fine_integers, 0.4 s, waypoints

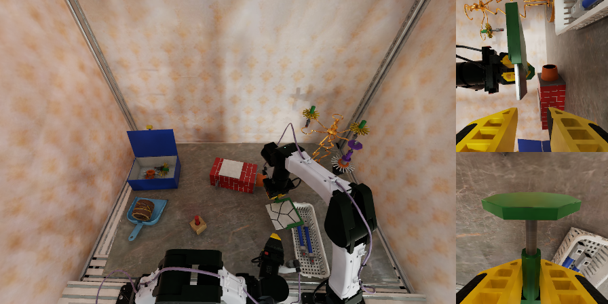R 337 -141 128, -3 0 -100, 29 -96 -1, 14. L 172 -116 118, 97 -25 -5, -3 8 -100, 28. Camera -86 24 823, 69 3 -72, 4 -100 -1
33655,-14142,12836,-31061,-4565,405,1394,17154,-11601,11816,-10484,14626,-13173,2774

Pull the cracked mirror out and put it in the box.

33655,-14141,12835,-31061,-4566,405,0,16889,-12328,13855,-10853,13856,-13673,2810
